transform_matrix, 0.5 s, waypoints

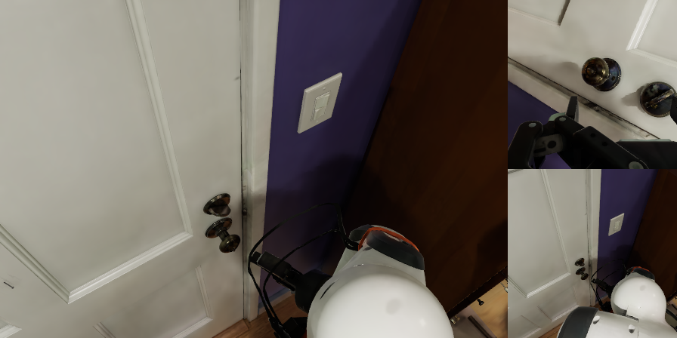R 415 -133 -84, 73 41 -54, 33 49 81, 88. Camera 117 4 780, 50 -18 -84, -32 -95 2
matrix: -0.598 0.329 0.731 0.415 0.771 0.487 0.411 -0.133 -0.221 0.809 -0.545 -0.084; gripper: 0.088

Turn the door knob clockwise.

matrix: -0.229 -0.016 0.973 0.449 0.967 0.115 0.229 -0.116 -0.116 0.993 -0.011 -0.170
